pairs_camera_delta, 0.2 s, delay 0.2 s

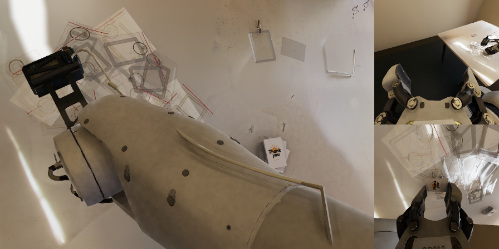R -145 9 674, -31 -8 95, 86 -44 24, 45. L -547 16 227, 23 -81 54, 88 41 24, 126. Camera 708, 35 -19 -92

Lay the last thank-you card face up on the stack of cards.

R: position x=+114 y=+7 z=+15 rotation rx=+5.5 ry=-6.5 rz=-22.3 grip=-11
